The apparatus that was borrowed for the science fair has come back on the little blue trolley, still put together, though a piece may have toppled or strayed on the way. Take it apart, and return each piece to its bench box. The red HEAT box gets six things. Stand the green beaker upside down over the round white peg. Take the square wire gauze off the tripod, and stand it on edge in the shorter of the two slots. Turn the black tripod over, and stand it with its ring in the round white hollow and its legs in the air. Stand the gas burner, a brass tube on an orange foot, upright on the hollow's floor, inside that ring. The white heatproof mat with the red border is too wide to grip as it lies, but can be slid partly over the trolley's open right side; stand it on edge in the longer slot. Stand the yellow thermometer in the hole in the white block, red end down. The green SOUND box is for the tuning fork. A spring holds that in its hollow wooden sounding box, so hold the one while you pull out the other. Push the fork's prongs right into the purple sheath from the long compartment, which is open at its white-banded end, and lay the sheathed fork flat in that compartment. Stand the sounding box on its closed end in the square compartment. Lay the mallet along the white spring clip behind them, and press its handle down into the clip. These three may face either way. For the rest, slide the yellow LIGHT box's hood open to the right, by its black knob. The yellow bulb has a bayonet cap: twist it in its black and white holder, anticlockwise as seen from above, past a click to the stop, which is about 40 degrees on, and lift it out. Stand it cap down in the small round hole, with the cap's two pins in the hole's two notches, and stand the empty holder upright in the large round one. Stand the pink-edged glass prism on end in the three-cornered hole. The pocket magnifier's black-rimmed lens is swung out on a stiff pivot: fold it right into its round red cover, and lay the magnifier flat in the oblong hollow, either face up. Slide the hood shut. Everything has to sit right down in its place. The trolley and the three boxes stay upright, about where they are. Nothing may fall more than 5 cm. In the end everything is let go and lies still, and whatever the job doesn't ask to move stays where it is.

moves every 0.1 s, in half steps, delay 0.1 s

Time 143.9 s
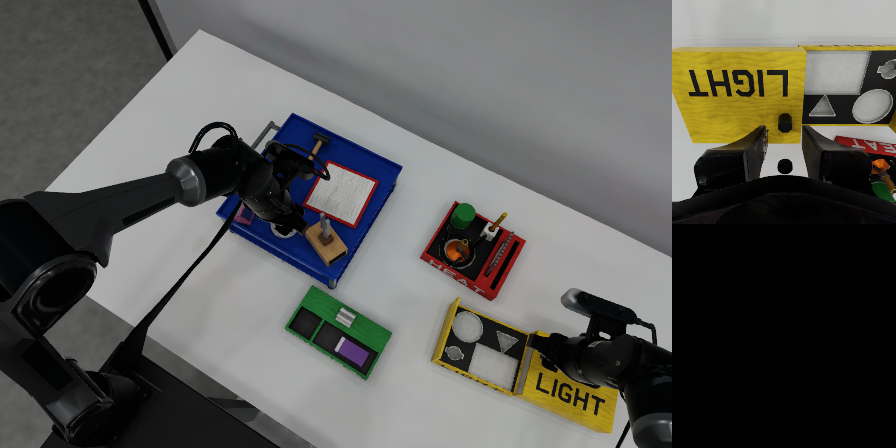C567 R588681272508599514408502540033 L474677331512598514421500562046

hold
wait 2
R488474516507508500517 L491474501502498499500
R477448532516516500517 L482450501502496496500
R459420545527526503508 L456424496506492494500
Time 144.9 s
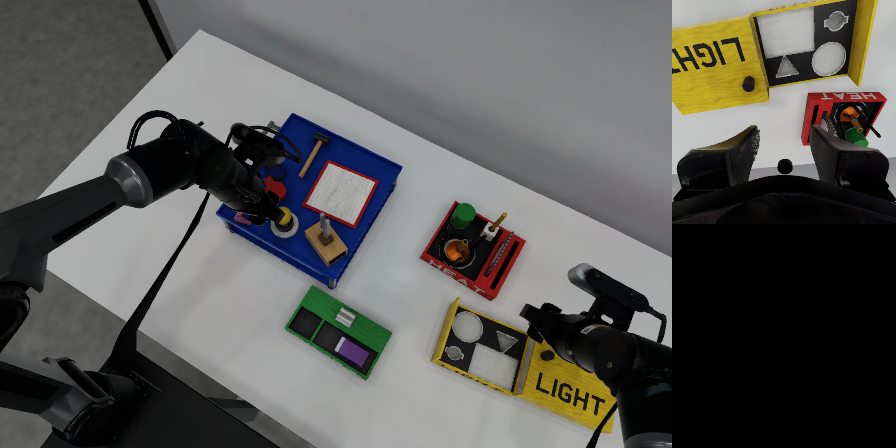C567 R579663282512594532416492554049 L464661330514597520417500556047

R401422525530532520500 L396426484516474488500
R408438517524526521500 L406438485517476490500
R417450513520520518500 L418448486516476491500
R424460509515518514500 L423456487514478492500
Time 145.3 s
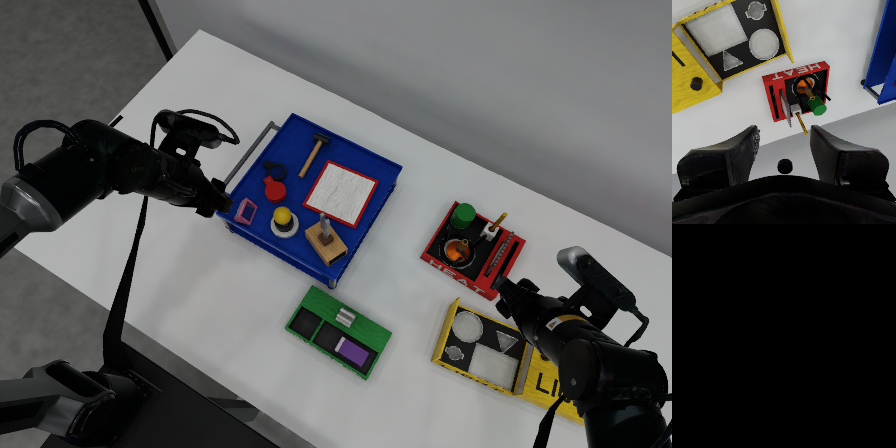C567 R563649287509588547427474564049 L447649329515594531410500543047

R452478505509512508500 L450472490509486495500
R452482505509510508500 L450474490509484495500
R444480507509508508500 L442472488510482494500
R432476510511510510500 L429466486512476493500
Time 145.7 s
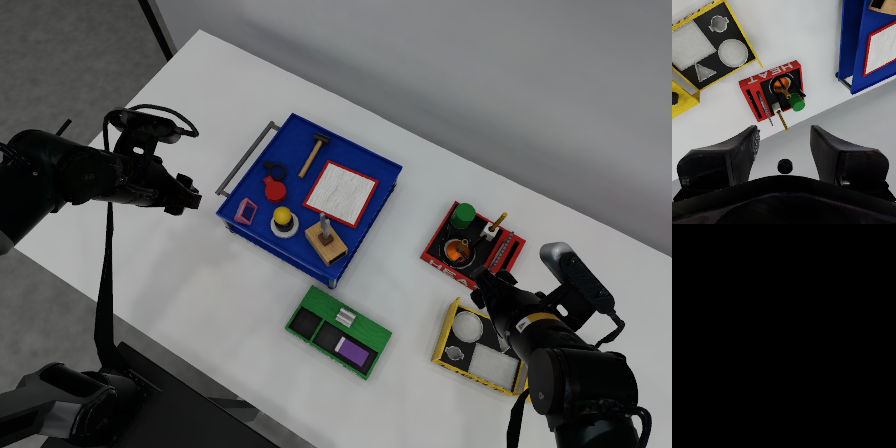C567 R553643289507585553434465566049 L437644327514591539406500534047

R450484506508508507500 L451476487509484495500
R449484511507504505500 L453478486509484495500
R442482515509502504500 L447476485511480496500
R429480521511502503500 L436470482513476495500
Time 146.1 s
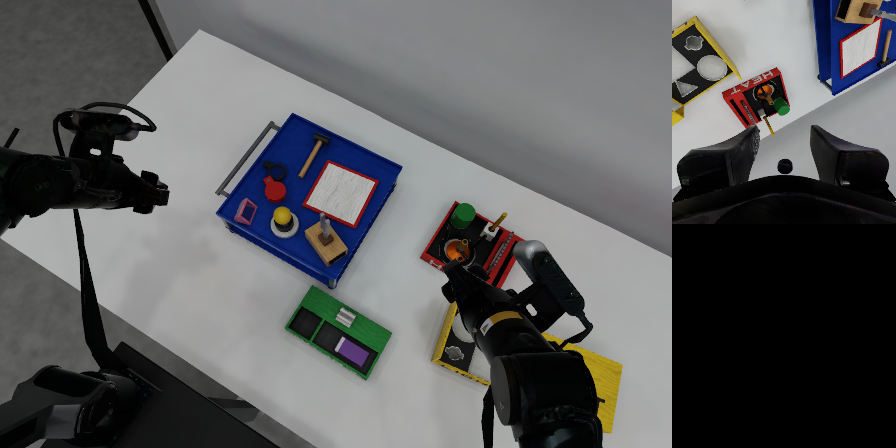C567 R543640290505582556437458566049 L428639326512588546403501523047

R449486516508502502500 L455478487510482497500
R448492519509500499500 L478490490505492497500
R442498524507498496500 L496498493
R428500531509496495500 L501500495
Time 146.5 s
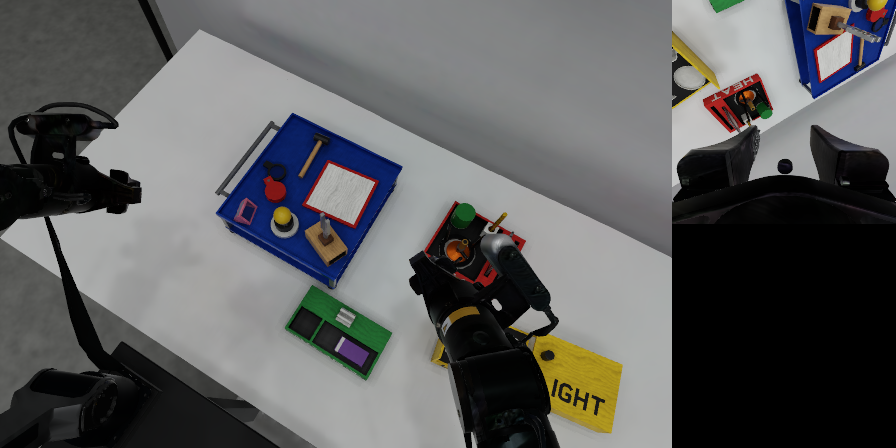C567 R532636293504579561438454563049 L421636325508586551401501514047

R447506524504498495500 L501500495
R448510526505496493500 L501500495
R444514530506494490500
R431516536506492487500
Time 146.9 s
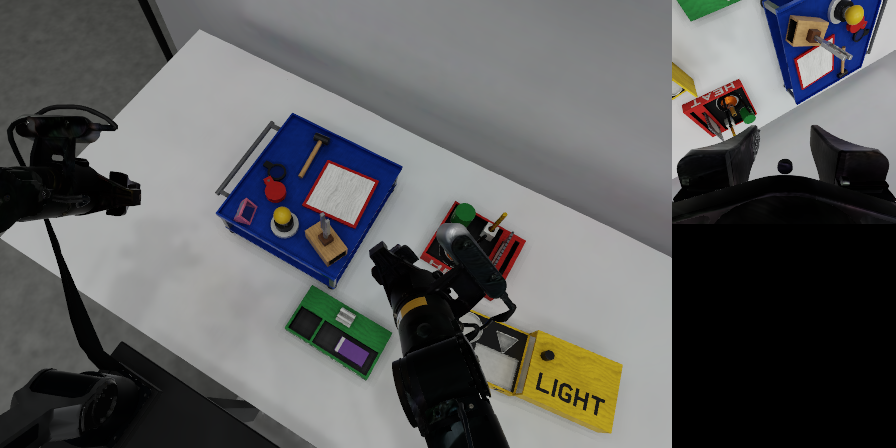C567 R521636296504576565435453559049 L421636324509586551401501514047

R451516526506492490500
R452518528506492487500
R445522532506490483500
R433526539509488479500
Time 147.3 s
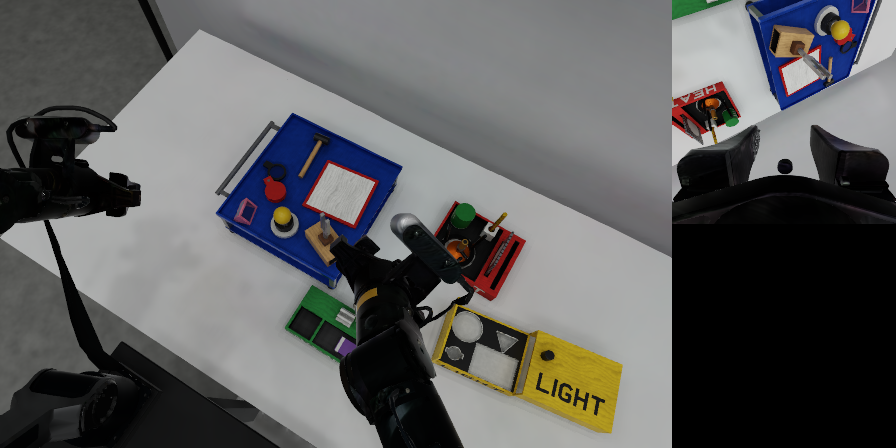C567 R511637301504573568429455554049 L421636324509586551401502514047

R451524526505492485500
R453528527506490483500
R450530534507490480500
R437534539509486476500
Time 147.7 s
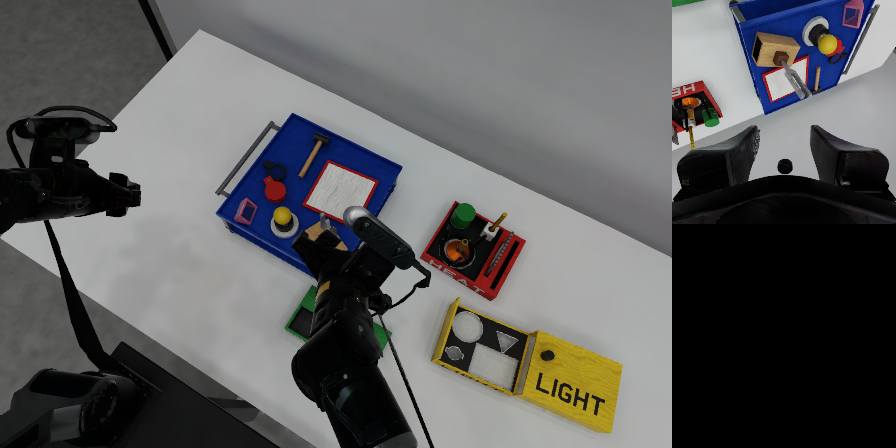C567 R501641306506570571422459547049 L421636324509586551401502514047

R453528527506490483500
R457534525507490480500
R454538532509488476500
R447542536510486473500
